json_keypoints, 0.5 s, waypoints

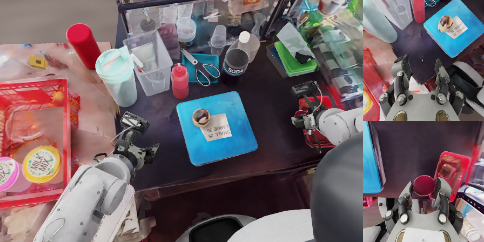R 365 -339 135, 45 -10 -89, -1 -99 10, 55. L 416 187 206, 53 -47 -71, -66 -75 0, 59. Camera 175 152 954, 34 -11 -93, -30 -95 0
{"right": {"points": [311.4, -327.4, 241.3, 365.7, -301.4, 130.8, 364.7, -376.5, 138.4]}, "left": {"points": [353.1, 243.5, 290.9, 389.9, 157.2, 206.2, 442.7, 216.5, 205.9]}}

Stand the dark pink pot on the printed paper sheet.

{"right": {"points": [394.4, -165.0, 235.9, 438.6, -128.0, 126.5, 459.5, -183.6, 132.4]}, "left": {"points": [353.4, 243.6, 290.7, 390.0, 157.0, 206.2, 443.0, 216.6, 205.8]}}
